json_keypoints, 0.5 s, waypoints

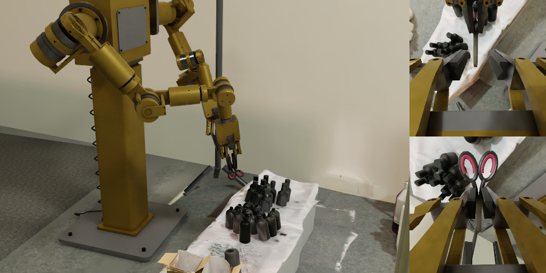R 444 -1 205, 3 32 -95, -84 -51 -20, 9. L 390 55 258, 33 -16 -93, -83 -52 -21, 39. Camera 926 -1684 966, -31 89 -34, 94 34 0
{"right": {"points": [440.3, -39.9, 318.5, 455.9, 6.5, 208.0, 431.3, -8.4, 202.2]}, "left": {"points": [350.3, 74.6, 369.8, 365.2, 40.1, 252.0, 414.5, 70.7, 264.2]}}

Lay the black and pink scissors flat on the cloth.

{"right": {"points": [440.4, -40.0, 318.5, 452.1, 4.1, 207.0, 435.4, -6.1, 203.0]}, "left": {"points": [365.9, 70.6, 334.4, 381.5, 35.3, 217.0, 430.7, 66.1, 229.2]}}
